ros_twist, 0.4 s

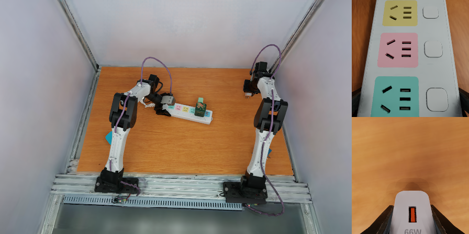R 572 -397 38, 39 -7 -92, -16 -99 1, 29. L 434 70 16, -13 -69 -71, -98 21 -2, 78. Camera -137 24 999, 47 1 -88, 4 -100 1

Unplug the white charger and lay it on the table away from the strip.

right_twist: {linear: {x: 0.002, y: -0.001, z: -0.001}, angular: {x: 0.00, y: 0.00, z: 0.00}}
right_gripper: {position: 0.012}
left_twist: {linear: {x: 0.000, y: 0.000, z: 0.000}, angular: {x: 0.00, y: 0.00, z: 0.00}}
left_gripper: {position: 0.061}
